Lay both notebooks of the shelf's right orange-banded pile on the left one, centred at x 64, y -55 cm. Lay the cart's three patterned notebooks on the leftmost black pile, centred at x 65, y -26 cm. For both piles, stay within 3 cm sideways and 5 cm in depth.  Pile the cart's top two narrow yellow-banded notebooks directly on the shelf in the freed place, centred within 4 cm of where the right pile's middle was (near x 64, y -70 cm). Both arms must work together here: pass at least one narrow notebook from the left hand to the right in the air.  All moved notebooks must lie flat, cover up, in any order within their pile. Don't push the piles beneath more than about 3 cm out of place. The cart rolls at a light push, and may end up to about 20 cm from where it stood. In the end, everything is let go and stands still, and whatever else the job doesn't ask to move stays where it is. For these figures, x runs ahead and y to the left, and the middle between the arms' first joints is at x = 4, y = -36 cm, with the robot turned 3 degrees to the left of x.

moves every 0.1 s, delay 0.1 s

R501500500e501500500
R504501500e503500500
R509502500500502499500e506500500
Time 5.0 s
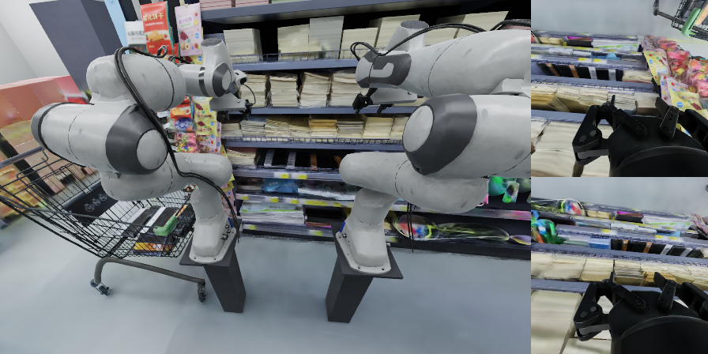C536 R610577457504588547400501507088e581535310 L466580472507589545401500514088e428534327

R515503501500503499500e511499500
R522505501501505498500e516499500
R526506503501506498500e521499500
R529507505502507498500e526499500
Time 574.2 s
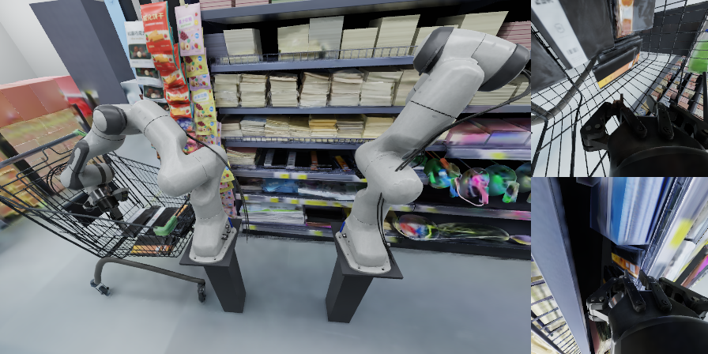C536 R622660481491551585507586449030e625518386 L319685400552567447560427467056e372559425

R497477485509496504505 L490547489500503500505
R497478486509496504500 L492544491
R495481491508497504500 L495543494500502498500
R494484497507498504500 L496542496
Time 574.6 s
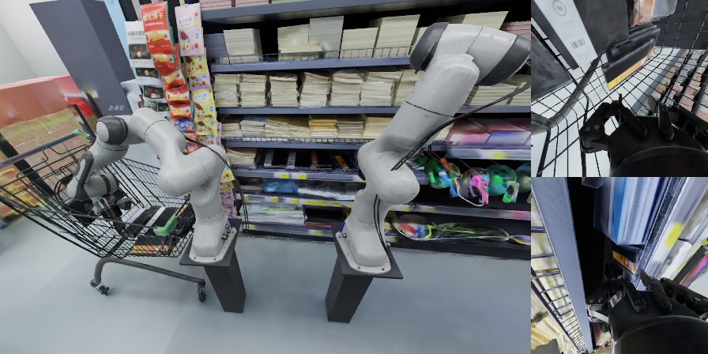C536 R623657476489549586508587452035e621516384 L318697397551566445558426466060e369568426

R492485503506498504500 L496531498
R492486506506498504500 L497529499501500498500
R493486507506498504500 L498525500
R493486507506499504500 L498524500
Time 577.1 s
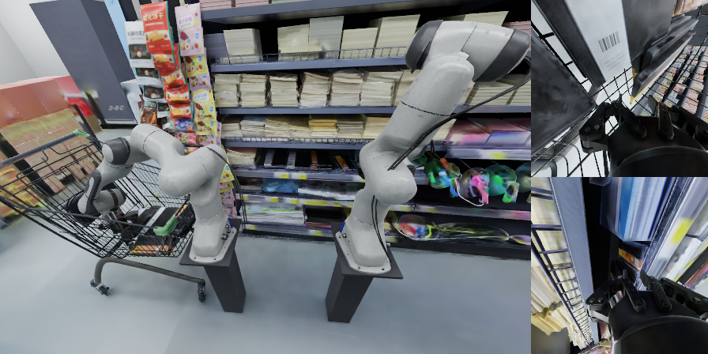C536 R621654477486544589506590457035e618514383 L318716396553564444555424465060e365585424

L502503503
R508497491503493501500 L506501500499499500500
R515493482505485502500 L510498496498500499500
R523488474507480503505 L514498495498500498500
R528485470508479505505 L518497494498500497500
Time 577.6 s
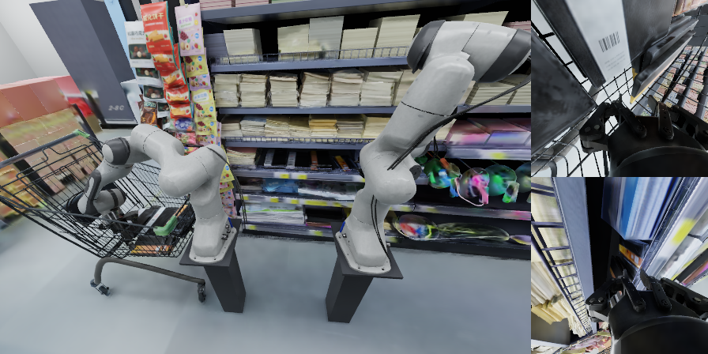C536 R623652473474542587513591460035e620515381 L318716396553564444555424465060e365586425

R523483469508478506507 L521496494497502492500
R517482469508477507500 L523494495497504488500
R509481470508476507505 L517491496497505487500
R504480470508476507500 L508488497497506488500
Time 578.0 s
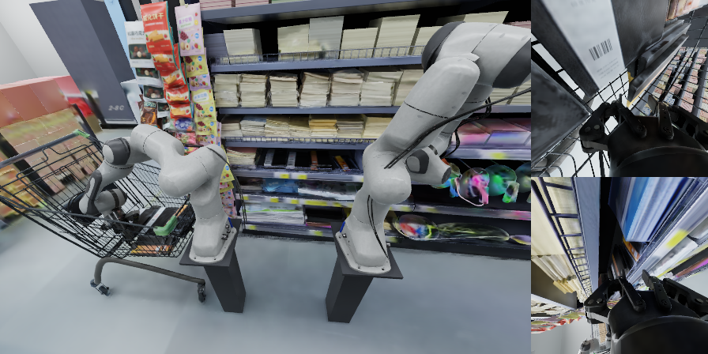C536 R629648463451535580519593470043e624516374 L322715396557560443550420466060e365587425

R499477469507476507500 L501485497497506489488
R495474468506475507500 L498483498498507489488
R492471465505475506500 L496483498498507490483
R491468463504474506500 L496482497498506491491
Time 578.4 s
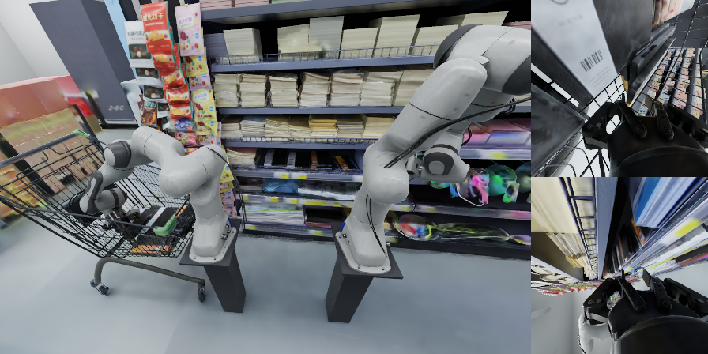C536 R627641453430529565522596481045e628518371 L323712397560554442542416466048e364590425

R494476474502482505500 L496485496498506493493
R494477473501482505500e500500501 L496483496498505493490
R491476470501480505500 L495481495498505493490
R488476467501477505500 L495477495498505494481
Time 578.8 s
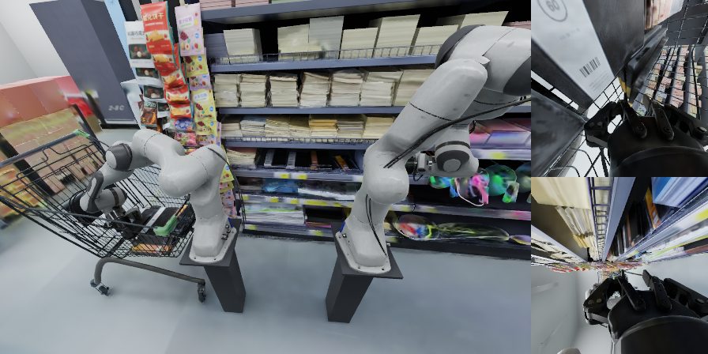C536 R624634444416524549521597488045e628518370 L323711398562551441538414465031e364592424

R487478468501475505500 L495473495498505495489
R483482471501474506500 L496470494497505496470
R481485474501474507500 L498467494497505496478
R476488478501474509500 L499464494498504497480
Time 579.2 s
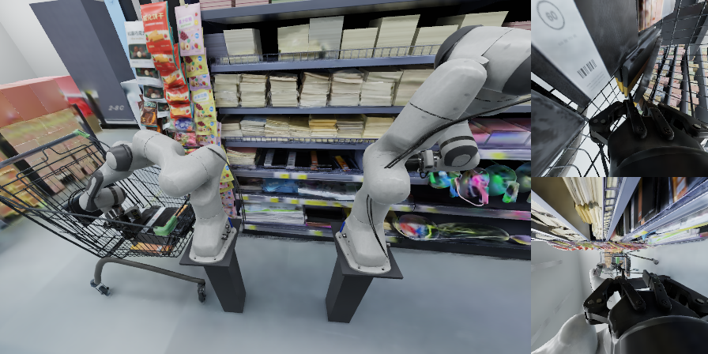C536 R617629434405521522520598495045e630519372 L322708399563549440534413465018e364592424

R474489481501474511500 L501462496498504497482
R472491484501476512500 L501468496498504498483
R474493488501479512500 L502473496498504498484
R478494491501482511500e523517511 L502478496498504499485
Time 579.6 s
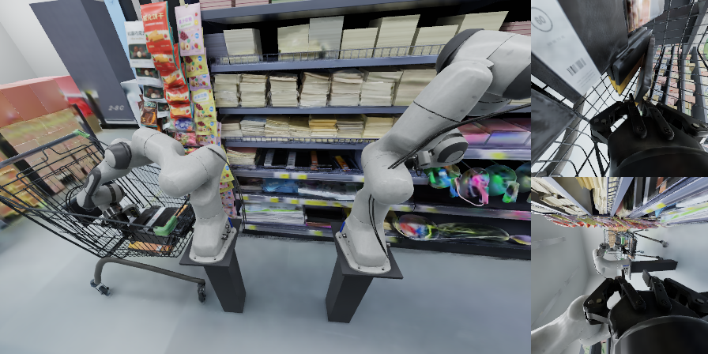C536 R609627429401514501514599498045e633521374 L322704399564548440534412465015e364590424

R487495495501488509500e518513509 L502480496498504499485
R490495496500490508500 L502481496498504499485
R492496496500492507500 L502481496498504499490
R493496495500493506500 L502483496499504499490
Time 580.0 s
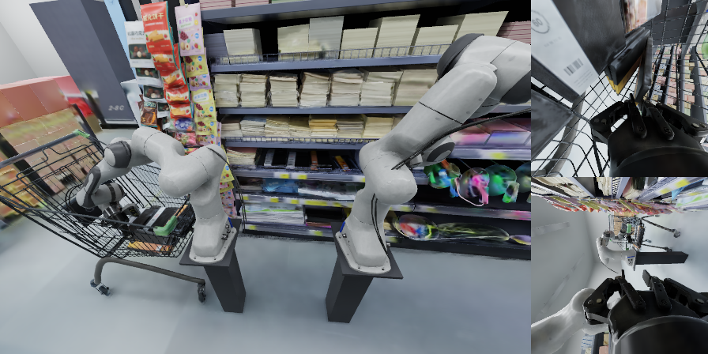C536 R604626428401507488507600500045e637524377 L322701399562548438533412465013e365587425

R493497496500493506500 L503488495
R494497496500493506500 L503494494
R493497497500493506500 L503500494499500500488
R493497498500494506500 L501504495500500500489
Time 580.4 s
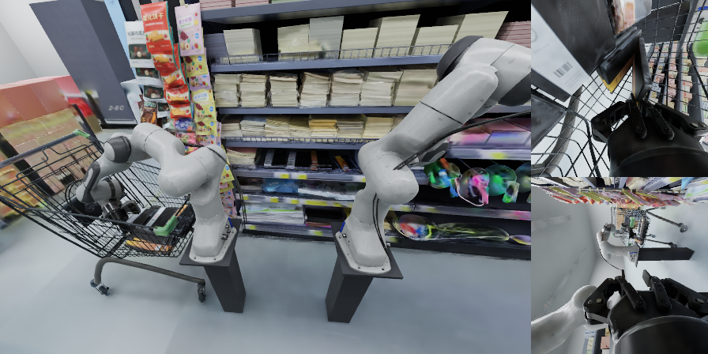C536 R601626427402504482504600500045e638526379 L322697398562546437531411466010e366584426

R495497499500495505500 L500507497500500500490
R498497499500497505500 L500507498
R501497500500498504500 L499507498
R502497500500499503500 L499507498
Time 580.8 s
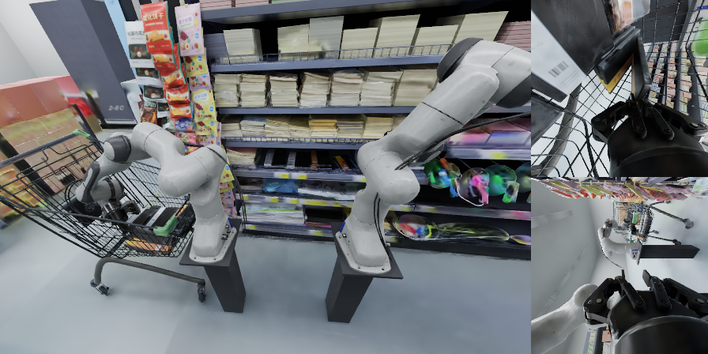C536 R599626426402502479502600500045e640527379 L323697398562546437531411466010e366584426

R502497500500499503500 L499507498
R502496499 L499507498
R502497500 L499507498
R501498500 L499507498
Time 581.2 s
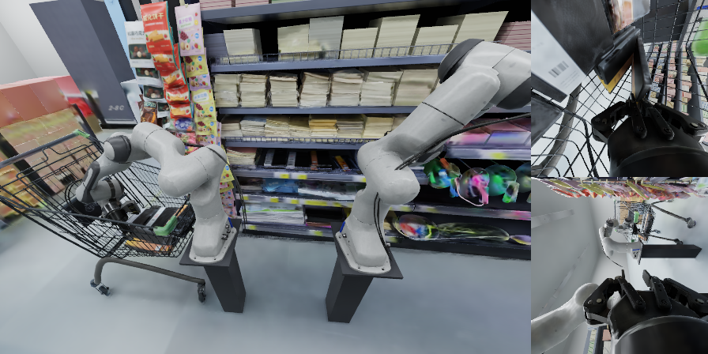C536 R600625426402501478501600500045e641527379 L323697398562546437531411466010e366584426

L499507498
L499507498
L499507498
L499507498
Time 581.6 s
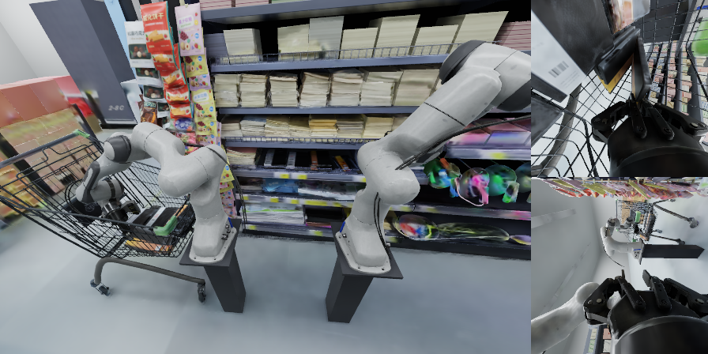C536 R600625427402499478500600500045e642528379 L323697398562546437531411466010e366584427

L499507498
L499507498
L501495502
L502484506
L504472510
L506460514
L508442520
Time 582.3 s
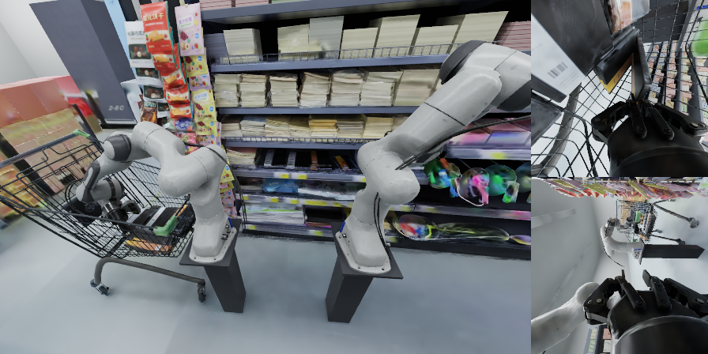C536 R600625427402499478499600500045e642528379 L323695399561547436531412465010e367580427

L510427524
L514416526
L515430519
L517429518
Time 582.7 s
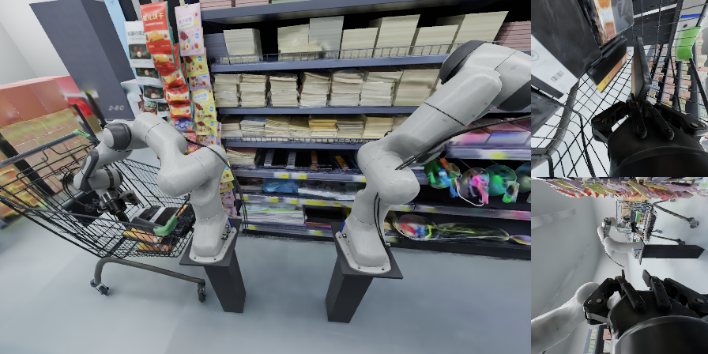C536 R600625426402499478499600500045e642528379 L324678406560549436533413464010e371568430

L519428517498498498490
L521421519498498498490
L524414523497497498490
L521431518497497498490
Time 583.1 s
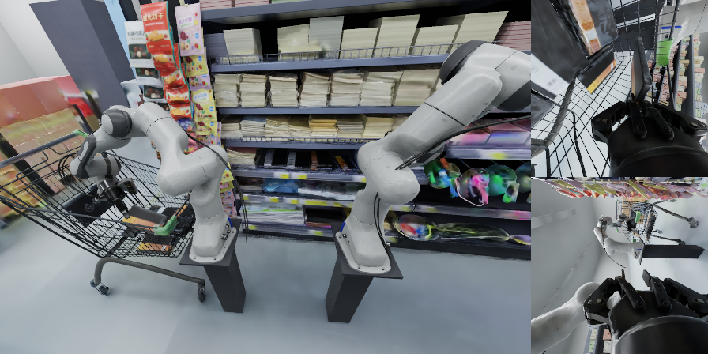C536 R600625426402499478499600500045e642528379 L327664410561549437532413463010e376558430

L523430518497496498490
L529428518496491497490
L534420520495486496490
L528435517496487497490
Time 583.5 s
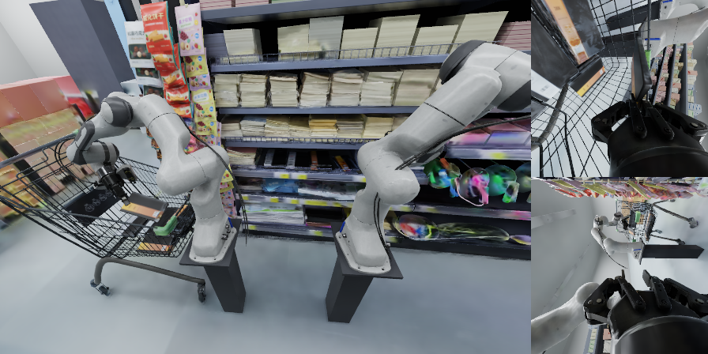C536 R600625427402500478500600500045e641528379 L333645415565546440532411468010e381548429

L532434520497483496490
L538432523496479495490
L546427526495475493490
L536441521496480495490
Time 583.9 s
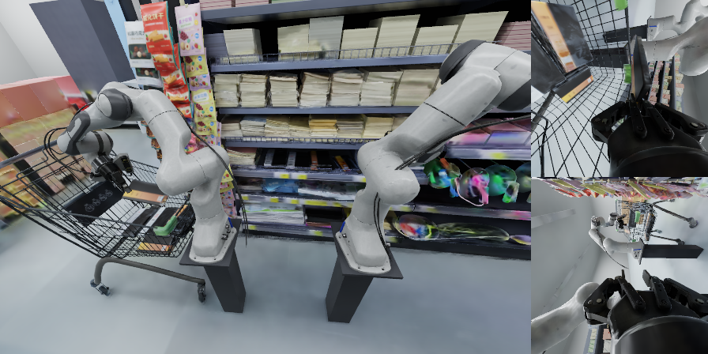C536 R600625427402500478500600500045e641528379 L341632419575542449533409475010e384542427

L537440522496480494490
L545440524496478493490
L555435528495475492490
L544447522496481494490
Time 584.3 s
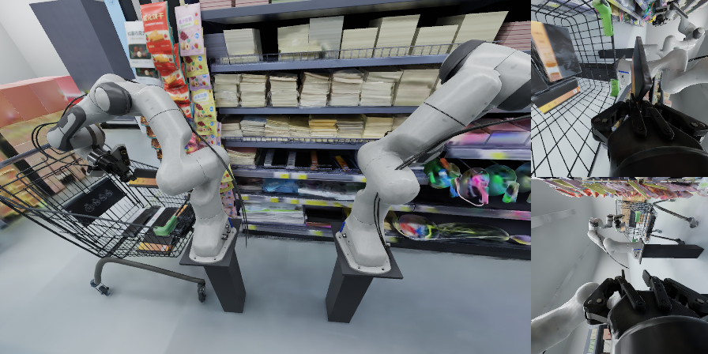C536 R600625426402500478500600500045e641528379 L353619425587536467533407486010e387536423

L544455520497486494490
L546462519497489494490
L552465522497490493490
L543469518498493494490
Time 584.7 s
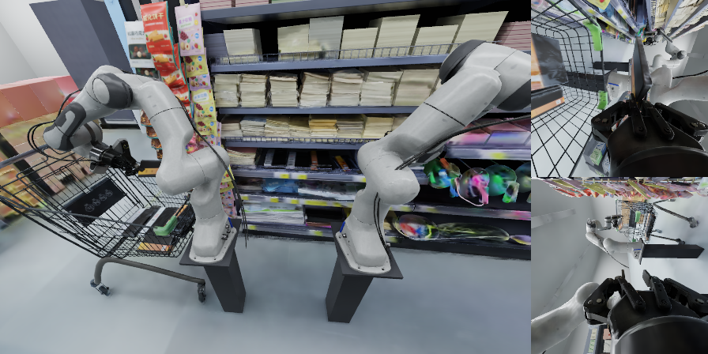C536 R600625426402500478500600500045e641528379 L364613429592531475530405492010e392530420

L544472517498495495490
L546474516499496495490
L551476517499496496490
L542479514499496497490
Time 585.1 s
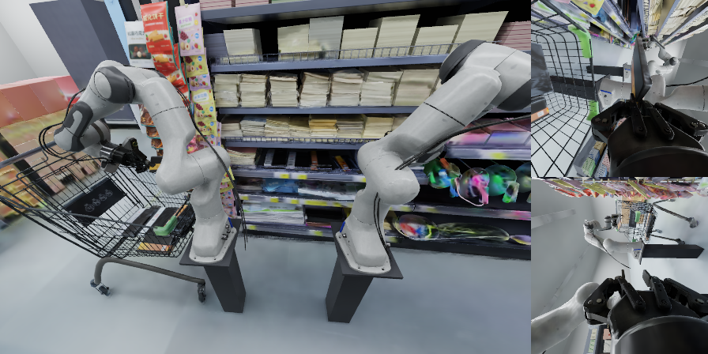C536 R600625426402500478500600500045e641528379 L376611432594526477525403494010e398525418

L543481513499496498490
L544481513499496498490
L549481514500496498490
L540481512500497498490
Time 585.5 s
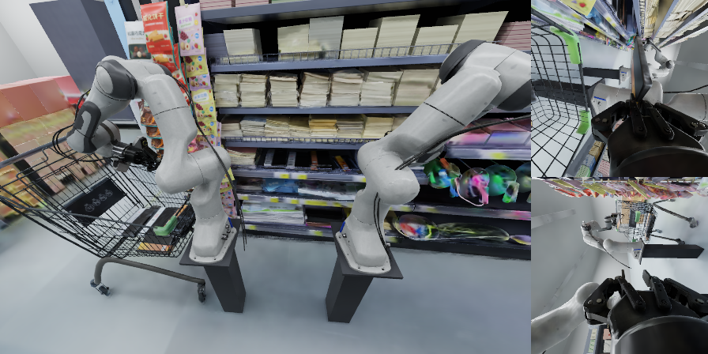C536 R600625426402500478500600500045e641528379 L388610434595523478523403495010e403521416

L542481512
L544482513500498498490
L549482514500498498490
L540482512
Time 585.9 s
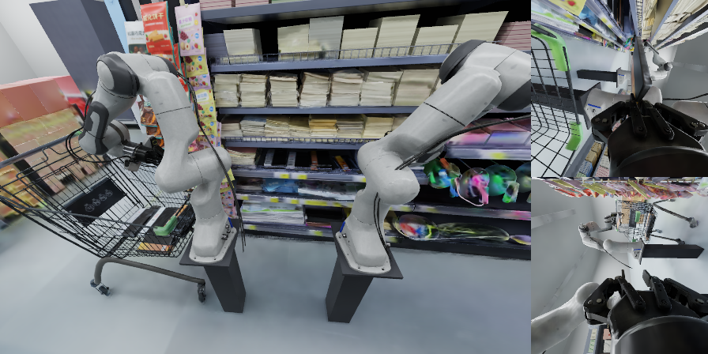C536 R600625426402500478500600500045e641528379 L398610435595521479521402496010e408518413

L542482511500498498490
L543482511
L548482512499498498490
L539482511
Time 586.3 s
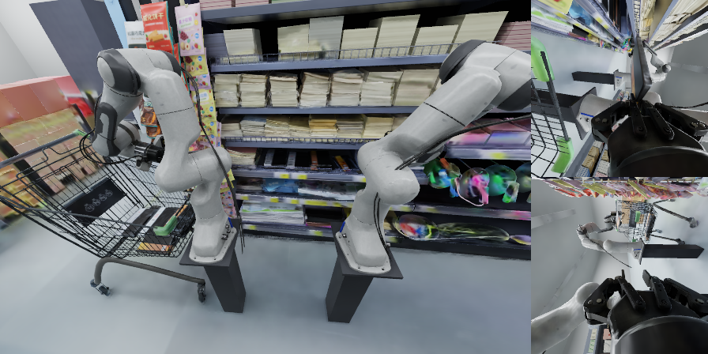C536 R600625426402500478500600500045e641528379 L410610437596519479518402496010e412515409

L541482511
L542482511500498499490
L547482511
L537482510
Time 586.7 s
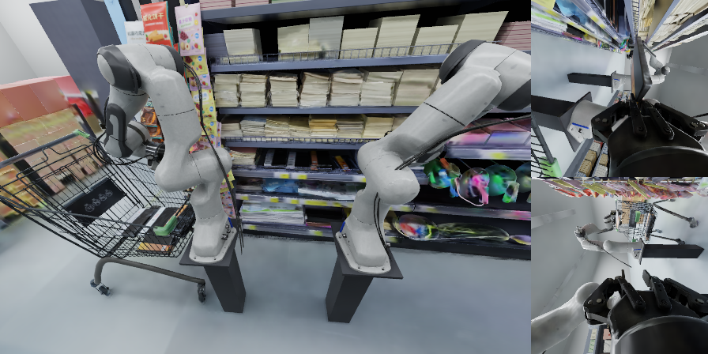C536 R600625426402500478500600500045e641528379 L422610438596517480517401497010e417512404

L539483509
L541485510500499499490
L547486511
L539486510
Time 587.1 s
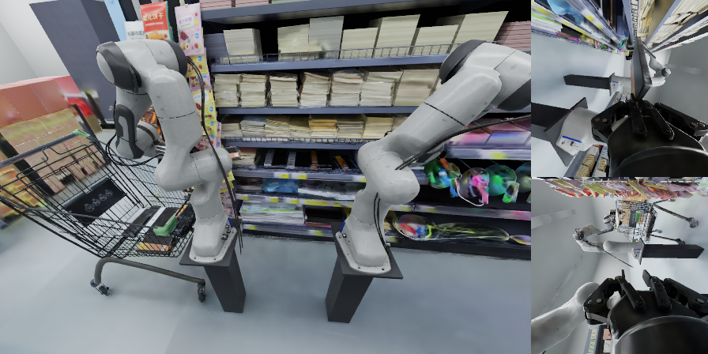C536 R600625426402500478500600500045e641528379 L436611439597516480516401497010e422510399

L540487510
L541488510
L546489511500499499490
L536487509
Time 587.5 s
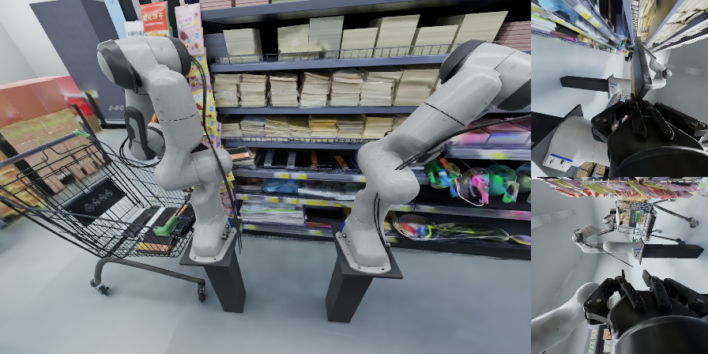C536 R600625426402500478500600500045e641528379 L446612440597516480515401497010e425509397

L538488507
L539488507
L545489508501499499490
L538488507
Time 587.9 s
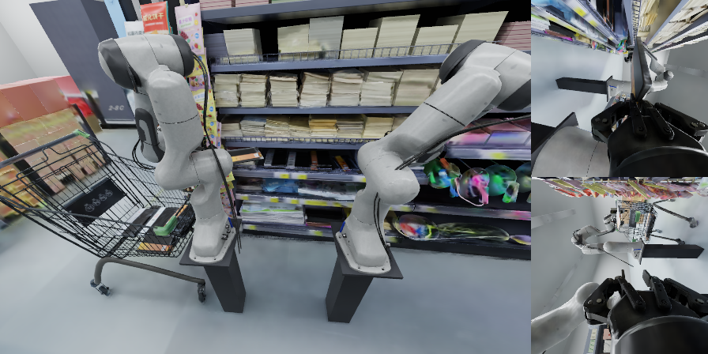C536 R600625426402500478500600500045e641528379 L457614440597515480515401498010e428509394

L539488506500500498490
L541488505
L546489505
L536487505
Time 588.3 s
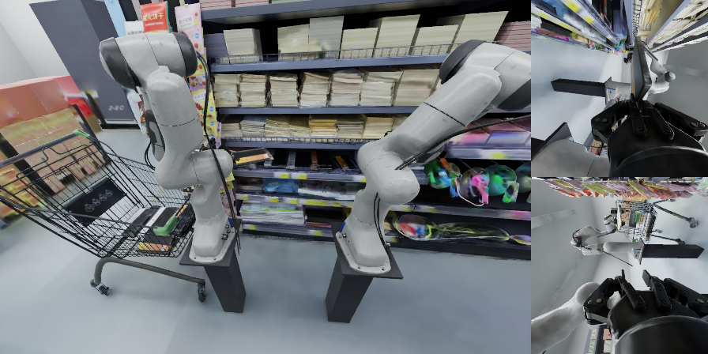C536 R600625426402500478500600500045e641528379 L471616438597514480513401498010e431508391

L537487504501501498490
L539487505501501498490
L546488505501502497490
L539488505501502497490
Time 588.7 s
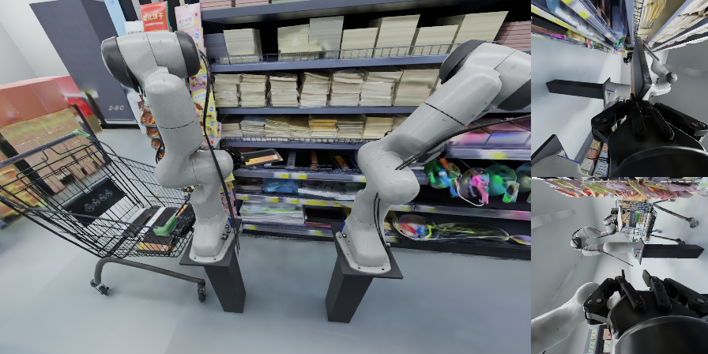C536 R600625426402500478500600500045e641528379 L480617437597513479513401499010e433508390

L540489504501503497490
L542489505501503497490
L547490505501504496490
L538488506501504496490
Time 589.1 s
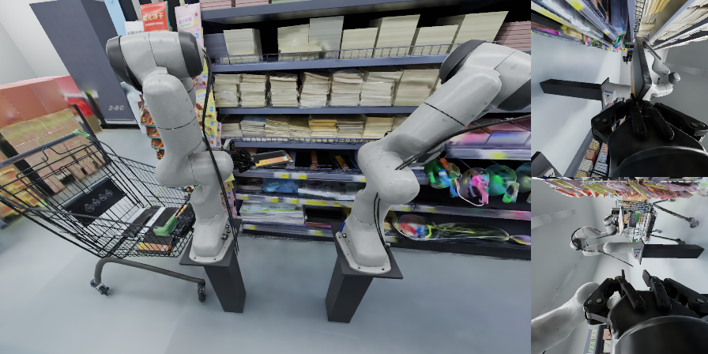C536 R600625426402500478500600500045e641528379 L492618435596512476512401499010e435508391

L540490505501504496490
L542491506501504495490
L549493505501504494490
L541492505501504494490
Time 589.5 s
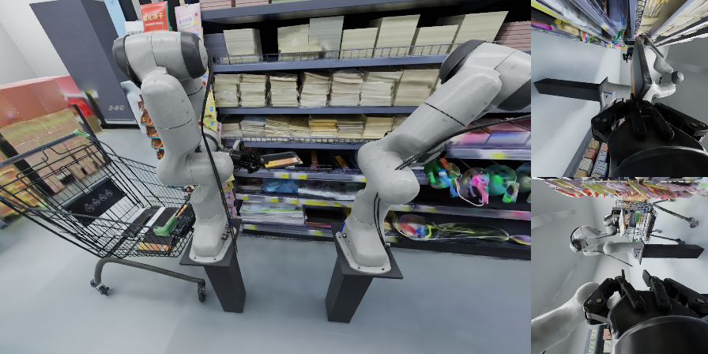C536 R600625426402500478500600500045e641528379 L504620433595511472511401500010e437508394

L543492504502504494490
L545492505502504494490
L552492505502505493490
L544491506502505494490
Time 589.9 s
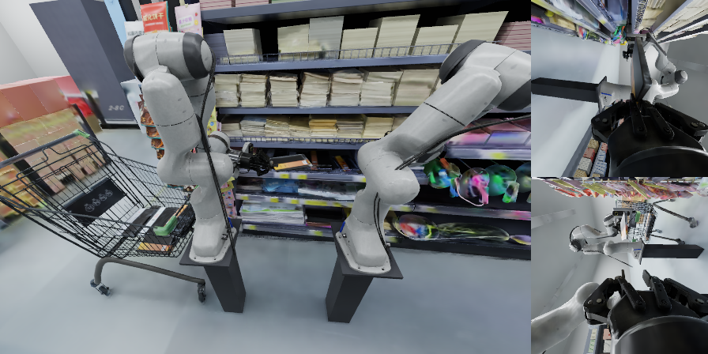C536 R600625426402500478500600500045e641528379 L514622430595510469510401500010e440509398

L545492504502505493490
L547492502501505493490
L553493499501505492490
L544491501501504493490
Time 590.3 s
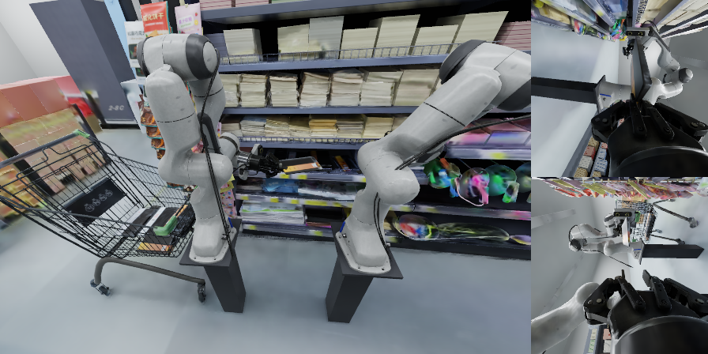C536 R600625426402500478500600500045e641528379 L524624426593508465509400500010e443510403

L546491499501505493490
L548492497501505492490
L552492495501505492490
L548491496501505492490
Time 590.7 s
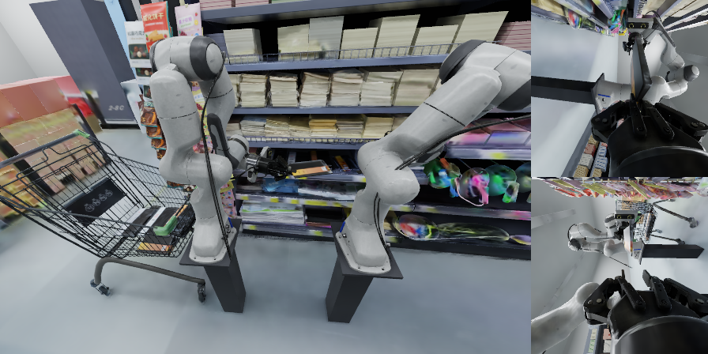C536 R600625426402500478500600500045e641528379 L533626422592507462508400500010e447511407

L545491497501504492490
L541489500501504492490
L538488501500503493490
L535487502500502493490
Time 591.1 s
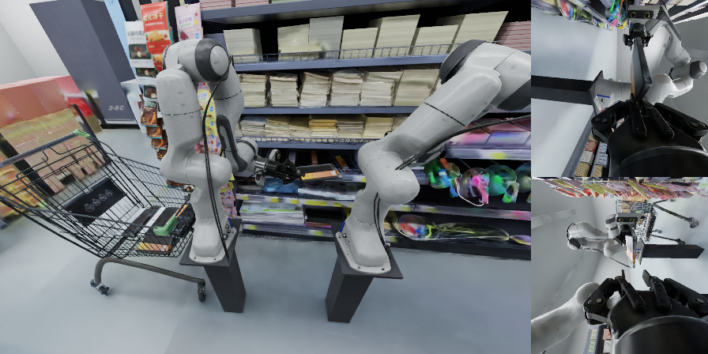C536 R600625426402500478500600500045e641528379 L541628417590506457507400501010e451513412

L532487503501502493490
L530486504501501493490
L528485505501501493490
L527484506501501493490
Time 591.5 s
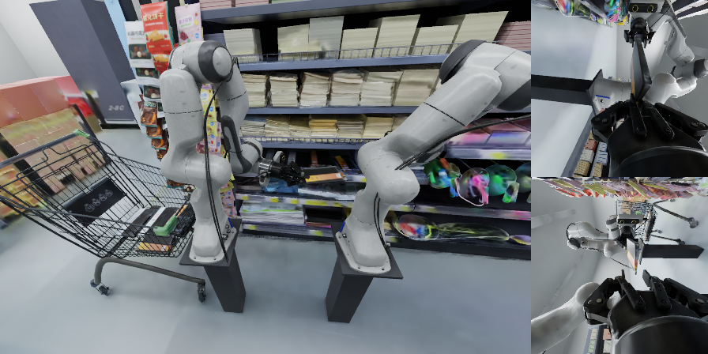C536 R600625426402500478500600500045e641528379 L544629415589506456507400501010e453514414

L527484506501501493490
L527484506501501493490
L525484507501500493490
L523483508501500493490
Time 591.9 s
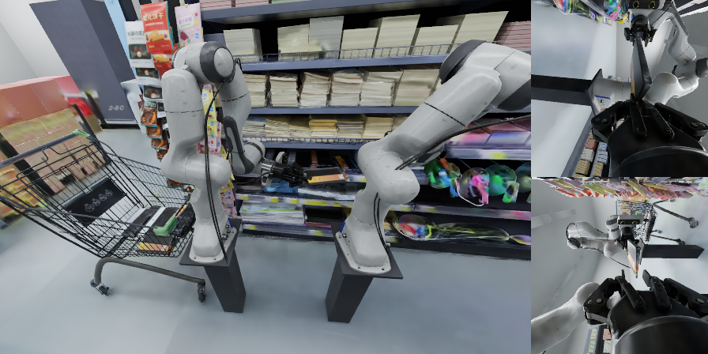C536 R600625426402500478500600500045e641528379 L546630414589505454506400501010e454515415

L521483509501500493490
L519482510501500493490
L519482510501500493490
L519482509501500493490
